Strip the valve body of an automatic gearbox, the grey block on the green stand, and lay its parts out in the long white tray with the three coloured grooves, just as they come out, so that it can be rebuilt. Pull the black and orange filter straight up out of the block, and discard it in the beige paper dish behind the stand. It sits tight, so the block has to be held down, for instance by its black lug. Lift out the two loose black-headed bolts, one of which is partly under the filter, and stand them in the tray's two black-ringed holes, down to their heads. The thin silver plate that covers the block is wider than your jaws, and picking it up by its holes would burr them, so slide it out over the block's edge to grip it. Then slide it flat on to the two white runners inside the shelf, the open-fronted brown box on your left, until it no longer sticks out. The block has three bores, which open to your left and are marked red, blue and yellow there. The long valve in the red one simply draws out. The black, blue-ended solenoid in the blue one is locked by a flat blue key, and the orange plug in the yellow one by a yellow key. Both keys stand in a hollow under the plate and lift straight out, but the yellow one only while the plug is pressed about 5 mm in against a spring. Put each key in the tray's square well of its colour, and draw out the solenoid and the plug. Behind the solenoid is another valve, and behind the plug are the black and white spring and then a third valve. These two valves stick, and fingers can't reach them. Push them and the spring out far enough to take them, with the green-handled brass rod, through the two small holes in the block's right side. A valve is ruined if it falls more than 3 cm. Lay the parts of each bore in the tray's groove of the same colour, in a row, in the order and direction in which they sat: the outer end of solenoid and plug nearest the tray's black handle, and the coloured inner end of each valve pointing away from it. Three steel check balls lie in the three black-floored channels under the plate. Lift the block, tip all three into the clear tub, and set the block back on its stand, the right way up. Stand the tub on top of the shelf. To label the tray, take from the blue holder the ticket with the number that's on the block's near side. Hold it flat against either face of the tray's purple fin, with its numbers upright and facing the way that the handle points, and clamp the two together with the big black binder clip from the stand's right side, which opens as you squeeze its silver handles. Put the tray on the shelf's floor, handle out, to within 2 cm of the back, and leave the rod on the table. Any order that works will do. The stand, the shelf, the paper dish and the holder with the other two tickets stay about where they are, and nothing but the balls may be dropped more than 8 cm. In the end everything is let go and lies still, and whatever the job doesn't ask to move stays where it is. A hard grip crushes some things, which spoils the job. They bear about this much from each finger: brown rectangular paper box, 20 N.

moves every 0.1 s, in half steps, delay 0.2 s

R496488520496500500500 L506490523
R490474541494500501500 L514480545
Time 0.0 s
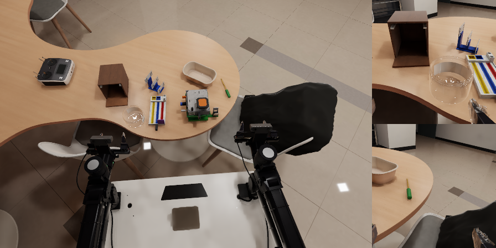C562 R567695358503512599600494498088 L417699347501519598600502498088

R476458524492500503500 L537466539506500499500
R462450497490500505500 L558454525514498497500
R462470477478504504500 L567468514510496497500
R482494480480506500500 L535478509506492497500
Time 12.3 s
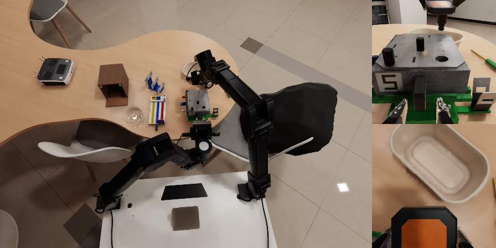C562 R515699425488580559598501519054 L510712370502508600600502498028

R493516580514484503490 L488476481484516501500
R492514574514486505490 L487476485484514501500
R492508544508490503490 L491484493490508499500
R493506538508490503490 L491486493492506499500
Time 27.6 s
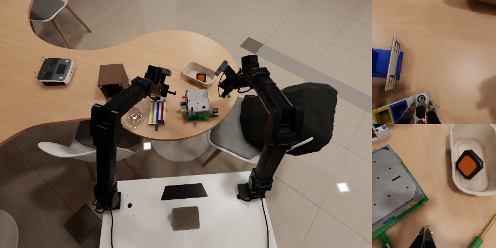C562 R533695406442571540557500582000 L467714414522582553593499463009

hold
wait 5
L500508502
L498516502
L498518502
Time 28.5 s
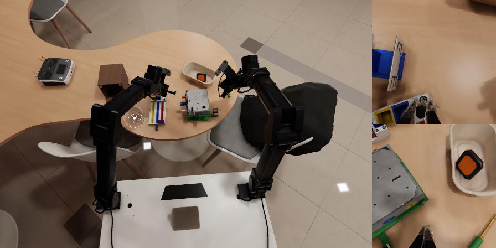C562 R533695406442571540557500582000 L467714415521582553593499464009

L498520498
L500516498
L500514498
L500514498
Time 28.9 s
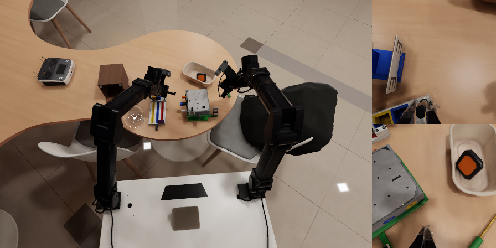C562 R533695406442571540557500582000 L467716415521582554593499464009

L500516498
L500516498
L500516498
L498512496
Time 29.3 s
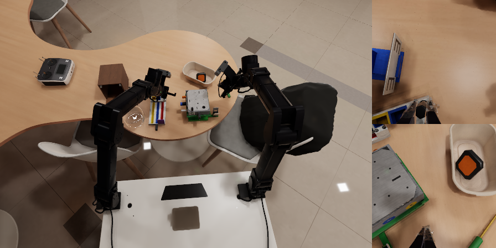C562 R533695406442571540557500582000 L467718416521581554593499464009

L498512496
L499512494
L499512494
L499512494
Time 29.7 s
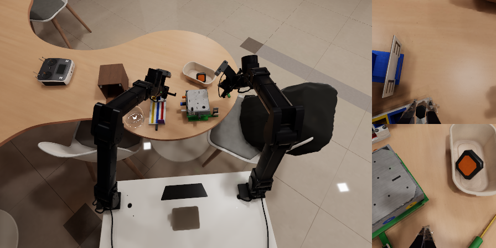C562 R533695406442571540557500582000 L467718416522581555593499464009

L499512494
L499512494
L499512494
L499510494
L499510494
L499508494
L499510494
L499510494
L499510494
L499510494
L499510494
L499508494
L499500494
L499492494
L499484494
L499478494
L500476500
